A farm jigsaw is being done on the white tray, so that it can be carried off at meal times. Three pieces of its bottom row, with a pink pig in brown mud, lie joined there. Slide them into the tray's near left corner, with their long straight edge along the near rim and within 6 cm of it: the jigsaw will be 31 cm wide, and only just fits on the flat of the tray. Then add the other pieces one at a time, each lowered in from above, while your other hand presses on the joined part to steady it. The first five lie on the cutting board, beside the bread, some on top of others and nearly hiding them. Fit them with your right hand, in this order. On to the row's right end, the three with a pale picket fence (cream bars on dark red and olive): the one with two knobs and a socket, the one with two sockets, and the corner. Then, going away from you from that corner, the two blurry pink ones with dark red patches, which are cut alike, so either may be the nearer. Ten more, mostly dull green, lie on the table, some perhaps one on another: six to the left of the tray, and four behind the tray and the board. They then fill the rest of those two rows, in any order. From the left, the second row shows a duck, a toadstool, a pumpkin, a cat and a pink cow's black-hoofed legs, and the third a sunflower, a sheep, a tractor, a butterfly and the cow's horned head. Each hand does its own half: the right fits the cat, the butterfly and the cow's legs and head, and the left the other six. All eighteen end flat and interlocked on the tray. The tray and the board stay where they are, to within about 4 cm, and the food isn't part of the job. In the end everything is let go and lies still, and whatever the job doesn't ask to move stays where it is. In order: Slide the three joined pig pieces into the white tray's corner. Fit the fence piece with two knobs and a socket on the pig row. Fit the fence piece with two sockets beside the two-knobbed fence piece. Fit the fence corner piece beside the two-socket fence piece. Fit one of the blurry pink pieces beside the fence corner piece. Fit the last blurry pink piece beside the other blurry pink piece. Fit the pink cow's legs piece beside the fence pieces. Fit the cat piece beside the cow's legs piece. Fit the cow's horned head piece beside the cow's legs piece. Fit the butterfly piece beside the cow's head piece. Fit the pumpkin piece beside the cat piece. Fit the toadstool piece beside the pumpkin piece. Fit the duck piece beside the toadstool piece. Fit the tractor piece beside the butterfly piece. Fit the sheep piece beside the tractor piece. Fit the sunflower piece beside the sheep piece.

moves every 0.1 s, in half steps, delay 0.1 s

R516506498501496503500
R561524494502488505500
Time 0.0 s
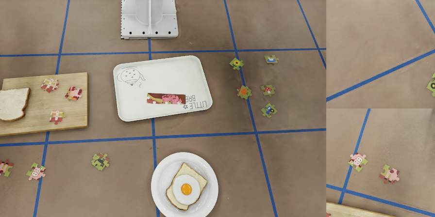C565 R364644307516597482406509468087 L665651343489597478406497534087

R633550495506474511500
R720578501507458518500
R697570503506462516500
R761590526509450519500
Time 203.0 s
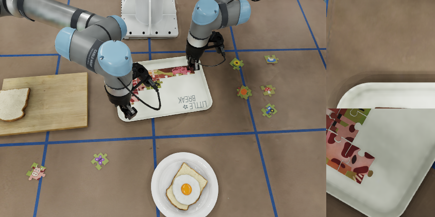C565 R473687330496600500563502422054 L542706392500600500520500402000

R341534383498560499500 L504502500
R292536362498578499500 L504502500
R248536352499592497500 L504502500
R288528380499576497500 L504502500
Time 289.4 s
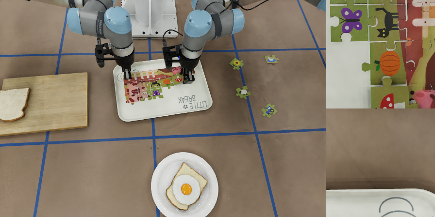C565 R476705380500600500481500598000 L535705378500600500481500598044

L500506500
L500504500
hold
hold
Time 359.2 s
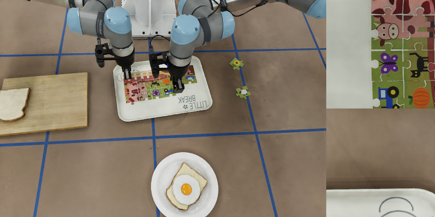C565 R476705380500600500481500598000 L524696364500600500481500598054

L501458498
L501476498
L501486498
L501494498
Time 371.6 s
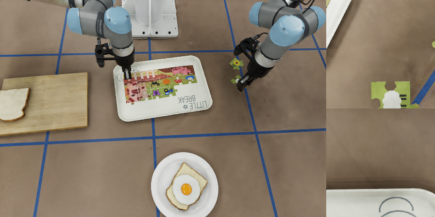C565 R476705380500600500481500598000 L593692364500600500578500562044

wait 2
L497500501500500500490
L489502500500494500490
L476504500500484500490
L459508500500472500490
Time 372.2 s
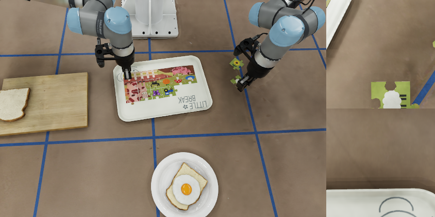C565 R476705380500600500481500598000 L593692364500600500578500562044

L443512501500460500490
L426516500498450499490
L411518503498440499490
L398518504500432500490
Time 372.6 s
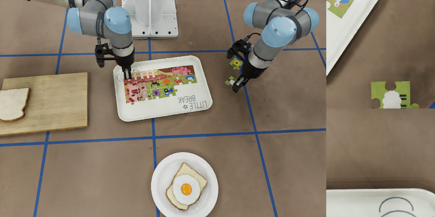C565 R476705380500600500481500598000 L587693364500600500568500573044

L388518506500426500490
L380516509500422500490
L377516512500420500490
L375514516500420500490
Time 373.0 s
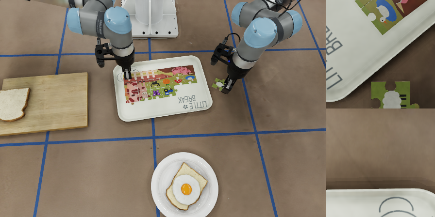C565 R476705380500600500481500598000 L574695364500600500544500590044

L376512518500420500490
L380510520500424500490
L386508521500428500490
L397506521500434500490
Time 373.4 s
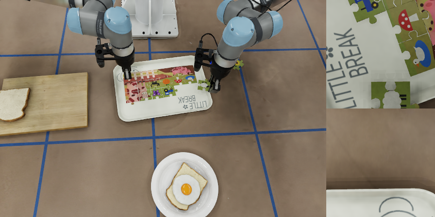C565 R476705380500600500481500598000 L560697366500600500512500599044

L411504518500444500490
L427504516500454500490
L446502514500466500490
L463502510500478500490
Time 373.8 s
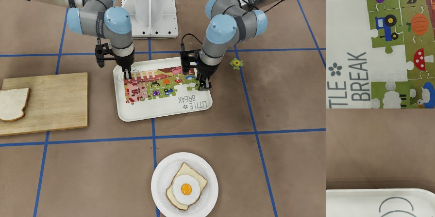C565 R476705380500600500481500598000 L549697367500600500488500599044

L477502508500488500490
L487502505500494500490
L494502504
L497500503
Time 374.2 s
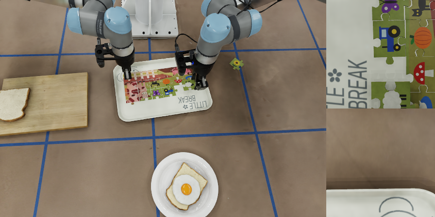C565 R476705380500600500481500598000 L545698368500600500481500598044

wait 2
L486514498
L459540493500498500490
L448552490
L454546491
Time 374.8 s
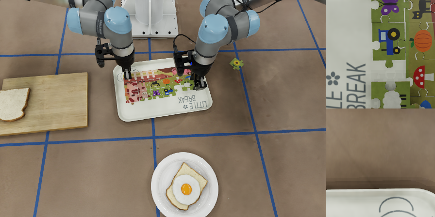C565 R476705380500600500481500598000 L543699368500600500480500598044

L467534495
L482520497
L490510498
L496504498
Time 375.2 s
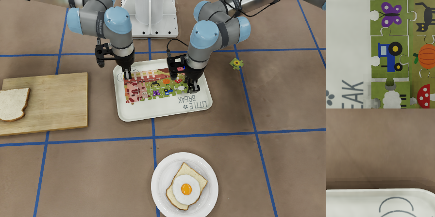C565 R476705380500600500481500598000 L539704367500600500479500598044

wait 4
L500502500
L500504500
L501506498
L501508498
L500506500
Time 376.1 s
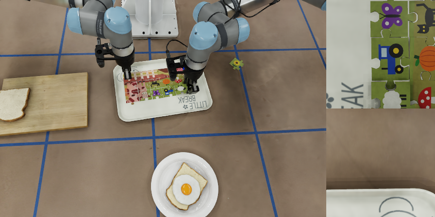C565 R476705380500600500481500598000 L539705367500600500479500598044

L500504500
hold
hold
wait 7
L500500500500500500514
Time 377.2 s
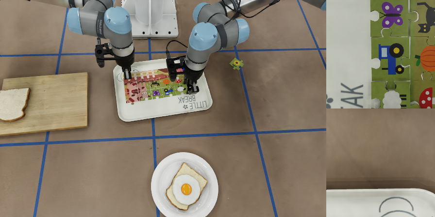C565 R476705380500600500481500598000 L539705367500600500480500598044

L500500500500500500511
L500500500500500500511
L500500500500500500511
L500490500
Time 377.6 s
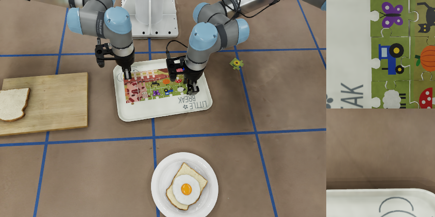C565 R476705380500600500481500598000 L539705367500600500480500598053

L500480500
L500458500
L500438500
L501422498
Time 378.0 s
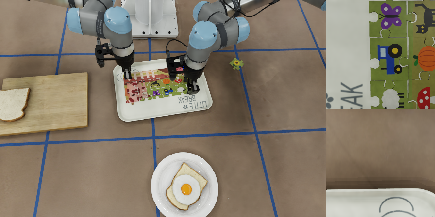C565 R476705380500600500481500598000 L538704367500600500480500598055

L501412498
L503408497
L502406496
L501404498
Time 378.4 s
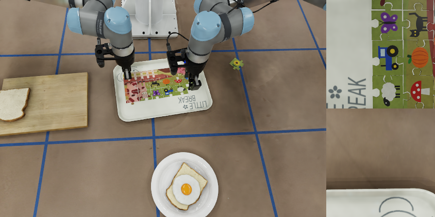C565 R476705380500600500481500598000 L538694367500600500480500598055

L501404498
L501404498
L501404498
L501426498
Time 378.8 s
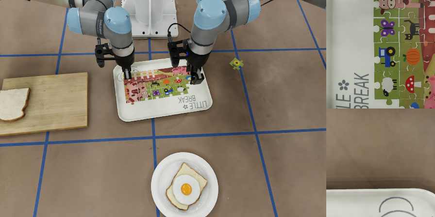C565 R476705380500600500481500598000 L538683367500600500480500598055

L501448498
L501468498
L501482498
L501490498
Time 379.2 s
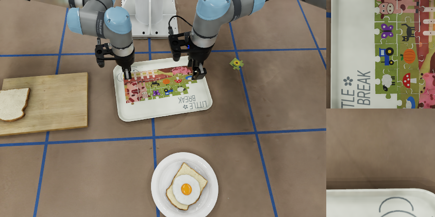C565 R476705380500600500481500598000 L538676367500600500480500598055

hold
hold
L500506500
L500506500
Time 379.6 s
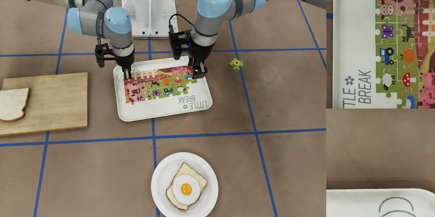C565 R476705380500600500481500598000 L539674367500600500480500598055

L500506500
L500506500
L502506501
L501504503
hold
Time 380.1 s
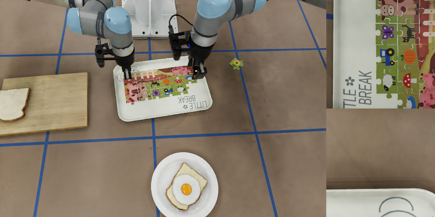C565 R476705380500600500481500598000 L538675367500600500480500598055

hold
hold
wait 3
L500498500500454500500
L498498499500408500500
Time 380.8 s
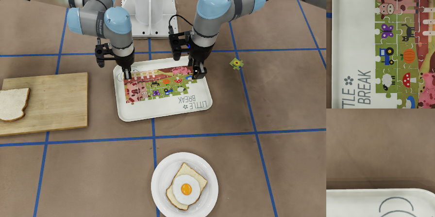C565 R476705380500600500481500598000 L539675367500600500479500598055

L498498499500366500500
L498498499500338500500
L498498499500322500500
L498498499499314502500
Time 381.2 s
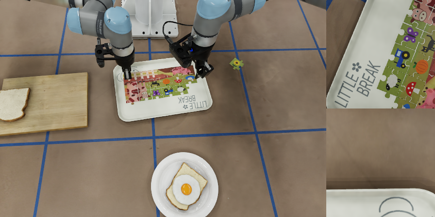C565 R476705380500600500481500598000 L539675367501600500437500577055

L499498497499354502500
L499498497499396502500
L499498497499434502500
L499498497500466500500
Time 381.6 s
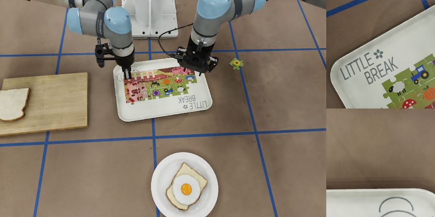C565 R476705380500600500481500598000 L539675367500600500404500527055

L499498497500484500500
L499498497500492500500
hold
hold
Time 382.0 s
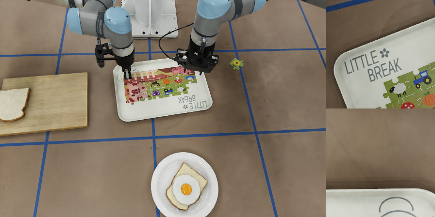C565 R476705380500600500481500598000 L539675367500600500401500517055

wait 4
L503504503
L512514512500494500500
L527528527500484500500
L546546544500472500500
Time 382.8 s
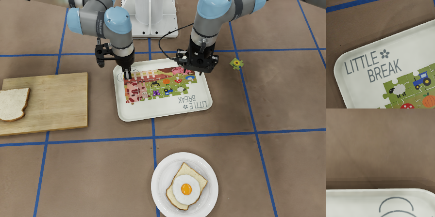C565 R476705380500600500481500598000 L539675367500600500401500515055

L564560565500462500500
L582572582500450500500
L598578595500442500500
L610578609500434500500
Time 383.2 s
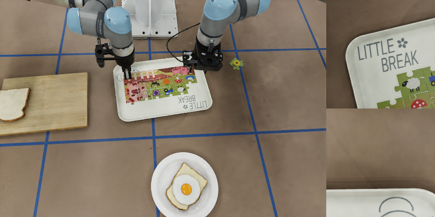C565 R476705380500600500481500598000 L546682373500600500400500501055

L619574617500428500500
L626566622500426500500
L629556626500424500500
L629546624500424500500
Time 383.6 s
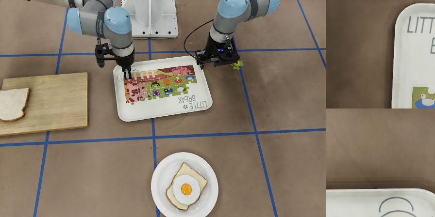C565 R476705380500600500481500598000 L560691386500600500404501472055

L625534620500426500500
L615522611500430500500
L605512600500436500500
L590504585500444500500
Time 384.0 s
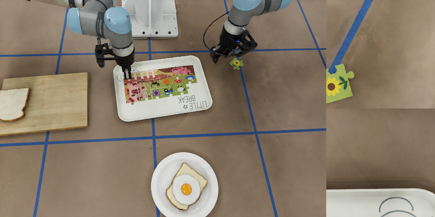C565 R476705380500600500481500598000 L575696400501600500417501444055

L573500569499454502500
L552498551499466502500
L533496534499480502500
L519496521500488500500
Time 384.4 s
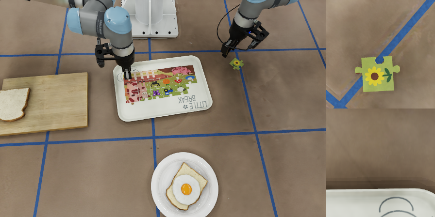C565 R476705380500600500481500598000 L585697409500600500430500428055

L510498511
L504498506
L502498505
hold
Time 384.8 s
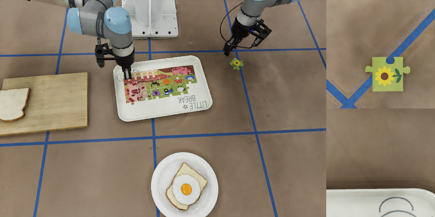C565 R476705380500600500481500598000 L586696411500600500433500426055

hold
hold
hold
hold
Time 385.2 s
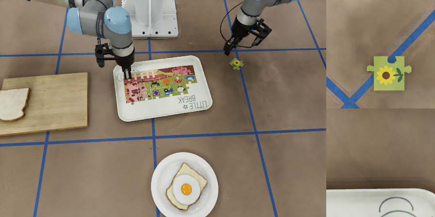C565 R476705380500600500481500598000 L586696411500600500433500426055

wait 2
L513520484
L539556460
L554574447
L547566451
L535546465
L520526478
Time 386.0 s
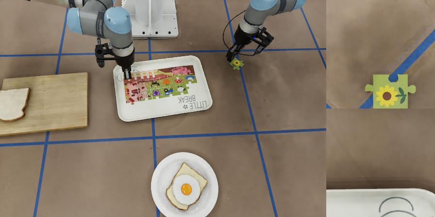C565 R476705380500600500481500598000 L591703407500600500433501426055

L509514489
L503506493
L502504496
hold
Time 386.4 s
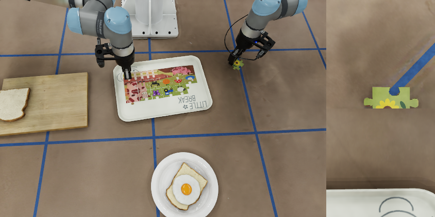C565 R476705380500600500481500598000 L593705405500600500433501426055

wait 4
L500500500
L500502500
L500504500
L500506500
L500508500
L499510502
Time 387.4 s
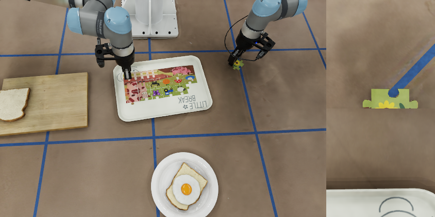C565 R476705380500600500481500598000 L593706404500600500433500426055

L499508502
L499506502
L499504502
hold
